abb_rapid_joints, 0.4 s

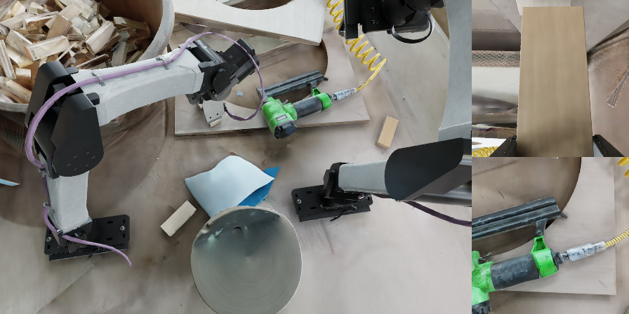R joints -14 74 91 -78 -5 -11, 275 -362 314, 48 -2 -88, -3 -100 1, 90. L joints -57 123 100 -57 -43 107, 337 -8 131, 64 26 -72, -35 94 2, 34. Camera -99 -48 697, 35 -5 -94, -15 -99 0
T_ROB_R: MoveAbsJ [-14.0,74.3,90.8,-78.4,-5.4,-11.2], vmax, fine, tool0;
T_ROB_R: g_MoveTo 89.6;
T_ROB_L: MoveAbsJ [-57.5,123.4,100.1,-56.7,-42.9,106.7], vmax, fine, tool0;
T_ROB_L: g_MoveTo 34.3;

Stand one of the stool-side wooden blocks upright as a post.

T_ROB_L: MoveAbsJ [-57.3,123.2,98.0,-53.2,-41.6,107.2], vmax, fine, tool0;
T_ROB_L: g_MoveTo 22.4;
